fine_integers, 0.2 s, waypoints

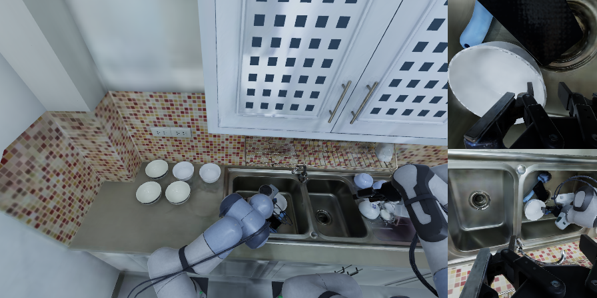R 339 -500 567, 24 33 -91, -8 94 32, 88. L 561 -195 56, 26 -18 -95, 1 98 -19, 40. Camera -105 68 1345, 67 3 -74, 5 -100 0
33876,-49998,56655,-584,28507,4902,8796,56128,-19529,5636,-198,28609,-2701,4036

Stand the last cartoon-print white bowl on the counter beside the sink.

33875,-49992,56642,-579,28508,4897,8800,56921,-20088,4396,-315,28535,-2855,3982
